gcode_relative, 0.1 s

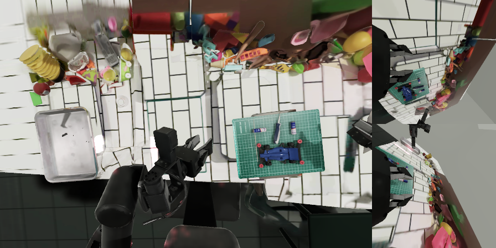R 281 -444 158, 62 66 -43, 39 -73 -57, 42. L 233 -7 154, 44 -51 -74, -14 -85 50, 40. Camera 308 4 684, -4 8 -100, 1 -100 -8

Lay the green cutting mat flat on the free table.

T1 G91 G1 X-4.5 Y-4.5 Z-4.4 A0.9 B2.7 C1.7 S42.3
T2 G91 G1 X-5.1 Y-5.4 Z-5.7 A-1.2 B1.3 C-0.2 S39.9
